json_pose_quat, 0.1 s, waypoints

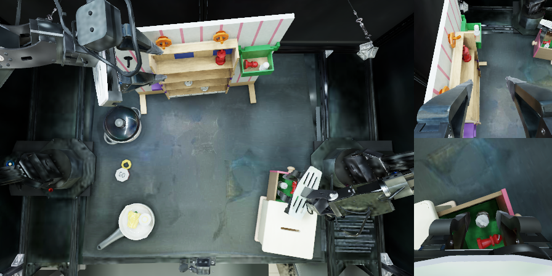R -53 -255 81, 11 25 -96, 88 -48 -2, 39. L 192 79 434, 12 -82 -56, -99 -14 -2, 39. Camera 15 -2 855, 11 -1 -99, 0 -100 1
{"right": {"position": [-0.053, -0.255, 0.081], "rotation": [0.079, -0.851, -0.506, -0.115], "gripper": 0.039}, "left": {"position": [0.192, 0.079, 0.434], "rotation": [0.303, 0.663, -0.582, 0.360], "gripper": 0.039}}

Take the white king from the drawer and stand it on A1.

{"right": {"position": [-0.055, -0.263, 0.072], "rotation": [0.064, -0.843, -0.523, -0.108], "gripper": 0.000}, "left": {"position": [0.192, 0.079, 0.433], "rotation": [0.304, 0.663, -0.582, 0.360]}}
